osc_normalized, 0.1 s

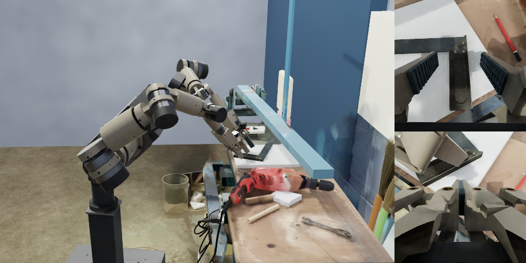R 651 -50 55, 47 44 -77, 69 -73 0, 0. L 689 12 63, 60 -19 -78, -29 -96 0, 58. Base. Camera 690 -1762 782, -12 93 -34, 99 13 0

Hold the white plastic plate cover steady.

[0.002, -0.001, -0.009, -0.004, -0.003, 0.000, 1.00, 0.001, -0.001, -0.005, 0.002, -0.002, 0.004, -0.51, 0.000, 0.000, 0.000]
